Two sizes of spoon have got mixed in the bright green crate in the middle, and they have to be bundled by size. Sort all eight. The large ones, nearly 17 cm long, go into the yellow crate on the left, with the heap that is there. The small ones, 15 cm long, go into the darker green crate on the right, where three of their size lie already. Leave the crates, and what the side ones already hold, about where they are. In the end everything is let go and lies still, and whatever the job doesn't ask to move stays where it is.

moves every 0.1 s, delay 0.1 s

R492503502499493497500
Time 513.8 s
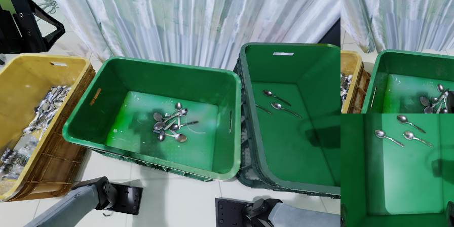C562 R609566291502592540599503489098 L439534310507553585600500491098

R485506505497487493500
R464512511495473488486
R447514515494462484486
R434516517495453482481
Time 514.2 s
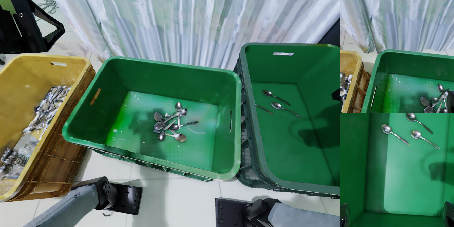C562 R602571294500593536600498506089 L439534310507553585600500491098

R431519518496450481488
R431522520496450482483
R432524522497450482489
R431526523498450483484
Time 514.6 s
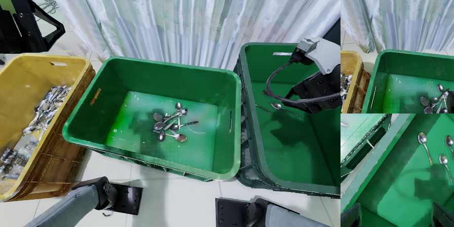C562 R576578301496596529581486558066 L439534310507553585600500491098

R429529523499450483489
R427535525499451484486
R427540526499453485491
R428545526499457487489
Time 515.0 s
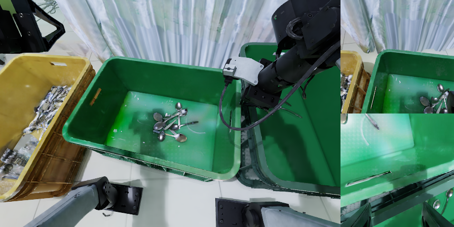C562 R549587308495597524535479591048 L439534310507553585600500491098

R428548525499460489493
R433556523498466492500
R439562521497471493500
R450563517497478495500
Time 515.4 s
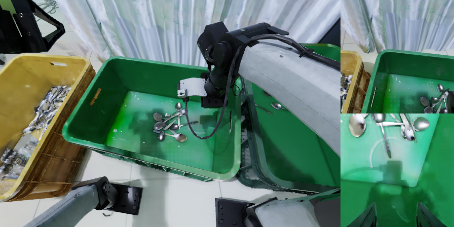C562 R525605315496598517492482598040 L439534310507553585600500491098

R459562513497482495500
R473550507498488497500
R484542503498492497500
R494530498498496497500
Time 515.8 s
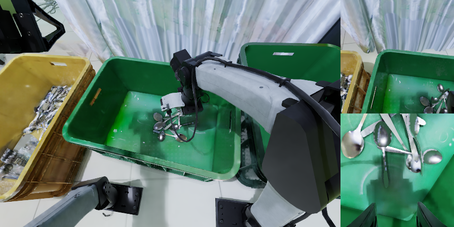C562 R512624318497599512474488596040 L439534310507553585600500491098

R499524495497497497500
R501516494497498497500
R501511494497498498500
R501508494498499498500
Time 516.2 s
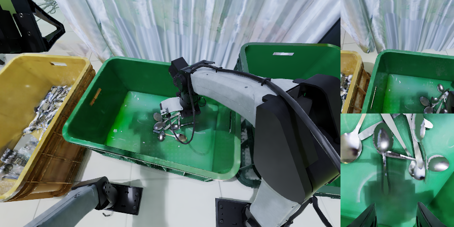C562 R511629318498599512473488595040 L439534310507553585600500491098

R501507493497499498500
R501506493497499498500
R501505494497499498500
R501505494497499498500
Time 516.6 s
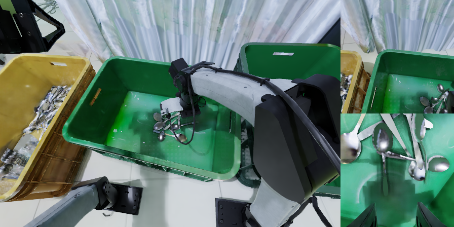C562 R511630318498599512472488595040 L439534310507553585600500491098

R501505494497499498500
R501505494497499498500
R501505494497499498500
R501505494498499498500
R500504495
R501502496
R501502497
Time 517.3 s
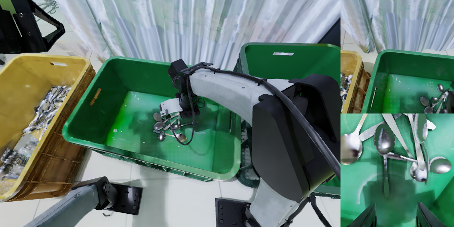C562 R511631318498599511472489595040 L439534310507553585600500491098

R502502497
R502502497
R502502497
R502502497
R502502497
R501501497
R501501498
hold
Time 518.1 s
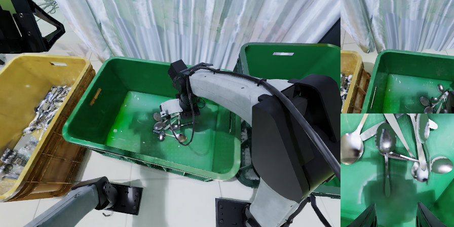C562 R511631317499599511472489595039 L439534310507553585600500491098

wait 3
R504510498496499498500
R509520499492499496500
R509541504492500496500
R507554511495501498500
R505550512499501499500
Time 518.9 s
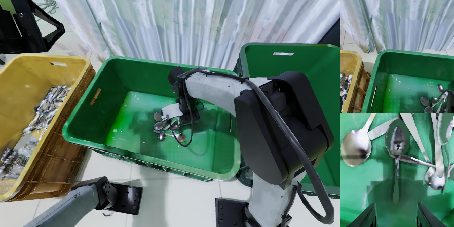C562 R512641315504600502469499595039 L439534310507553585600500491098

R504542511501502501500
R503528508502501501500
R502519509
R502513508
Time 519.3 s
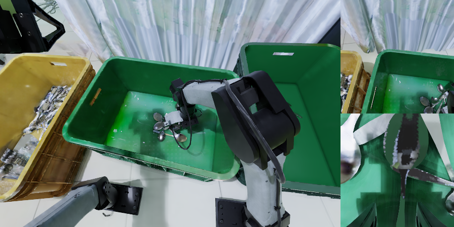C562 R513655315505600499469503595039 L439534310507553585600500491098

R503512507502502501500
R503512507
R503512506
R504511505500502500500
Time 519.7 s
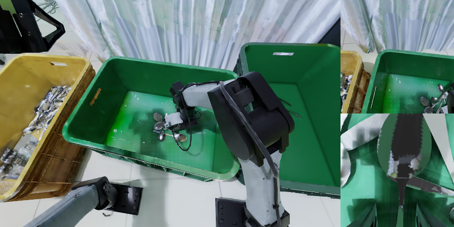C562 R513658316505600500469502595039 L439534310507553585600500491098

R505511504
R505511503
R505511503
R505511503
R505511503
R505511502
R505511503
R505511503
R505511502
R505506503
R505501503
R505501503499502500461
R505502504500502500461
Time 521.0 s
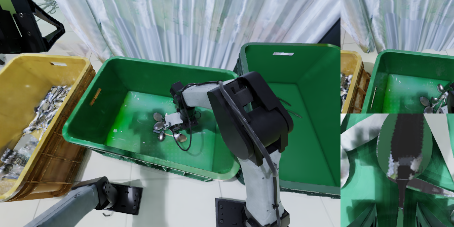C562 R513658316505600500469502595028 L439534310507553585600500491098

R505502502499502500484
R505502502
R505501502
R505501502
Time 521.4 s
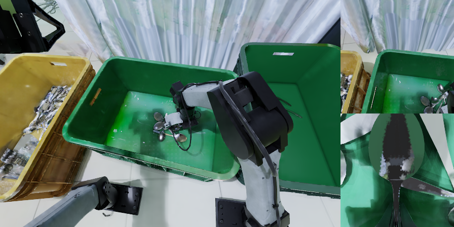C562 R513658316505600500469501595005 L439534310507553585600500491098

R508496499
R511490497497502499496
R516481494497503499496
R521473491496504499496
R519456491497505499496
R513441494499505500496
R511423496502508501496
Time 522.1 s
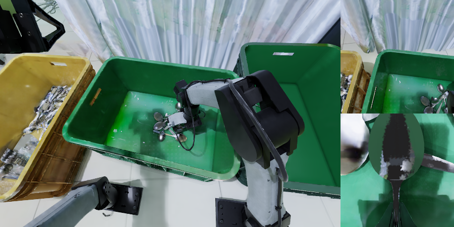C562 R518653313507600495472507596005 L439534310507553585600500491098

R512411497505511503496
R515399498509515504496
R517393497510518505496
R522393495511522506496
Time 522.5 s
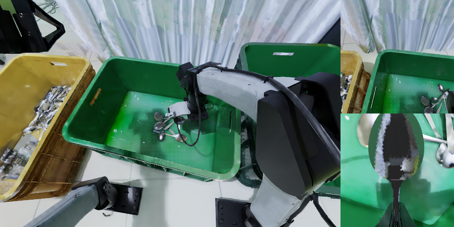C562 R520629313504600501479500598005 L439534310507553585600500491098

R526396493511526507496
R542406490511536509496
R554414488512545510496
R570438484509555511496
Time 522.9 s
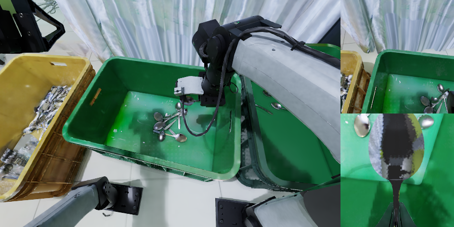C562 R529598312498599515505485599005 L439534310507553585600500491098

R577456481507559511496
R579478479504561510496
R577493476501561510496
R574501477501561510496
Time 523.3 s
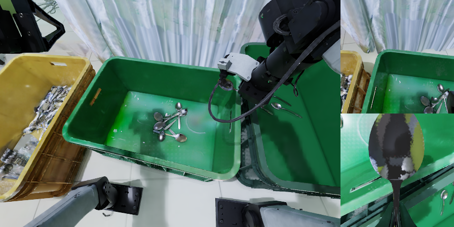C562 R555586306501598521560482578005 L439534310507553585600500491098

R573502479502561509496
R567503481503557507496
R563504484504552506496
R550503488504541504496
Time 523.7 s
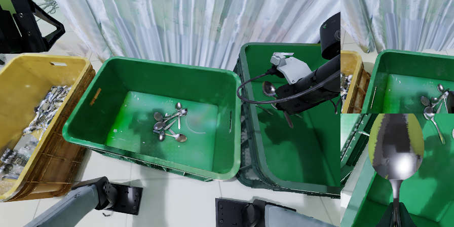C562 R579590298505599514595491529005 L439534310507553585600500491098

R541501493505533502496
R528500498505522501496
R521501500504516501496
R515500502504510500496
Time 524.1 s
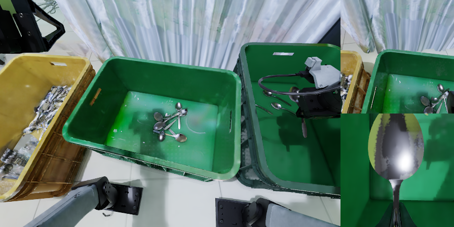C562 R590592293506599512600494498005 L439534310507553585600500491098

R510498504504507499496
R506496505504504499496
R506496506504504499496
R506496506504503499496
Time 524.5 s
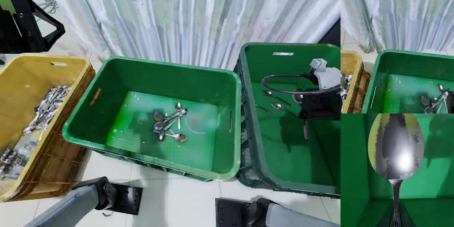C562 R591592292506599511600495494005 L439534310507553585600500491098

R506496506504503499496
R506495505505503499496
R506494505505503499496
R506494505505503499496
R506494505505503499496
R506494505505503499496
R506494505505503499496
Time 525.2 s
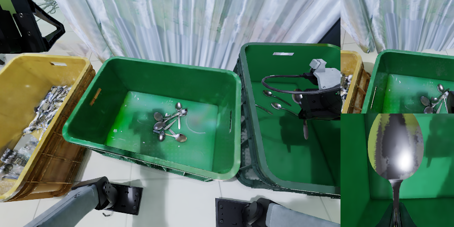C562 R592593292506599511600495493005 L439534310507553585600500491098

R504495505504503499496
R502495505504502499496
R501495503503501499496
R500495503
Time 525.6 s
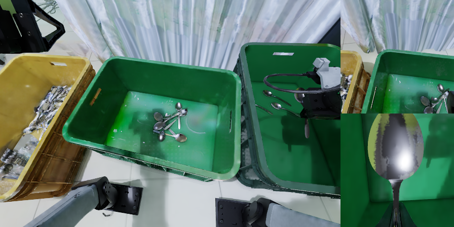C562 R593593293507599512599494491005 L439534310507553585600500491098

R500496502
R500496502
R500496502
R500496501
R500496501
R500496501
R499496501
R499496501
R500496501
R508506506503499498496
R517516510504498497496
R531543510502498496496
